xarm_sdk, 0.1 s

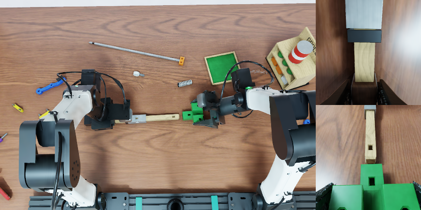R 295 -66 39, -4 87 -49, 100 6 2, 74. L 278 227 18, 1 -17 -99, -100 -6 0, 22. Camera 22 31 905, 33 3 -94, 0 -100 -4
right.set_servo_cartesian([295.4, -66.1, 39.4, 178.2, -60.6, 95.0])
right.set_gripper_position(669)
left.set_servo_cartesian([278.0, 226.7, 18.4, 179.9, -9.9, -86.6])
left.set_gripper_position(197)

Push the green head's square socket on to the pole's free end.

right.set_servo_cartesian([294.4, -58.7, 39.5, 179.7, -60.1, 93.3])
right.set_gripper_position(645)
left.set_servo_cartesian([277.8, 226.9, 18.5, 179.9, -9.9, -86.5])
left.set_gripper_position(0)
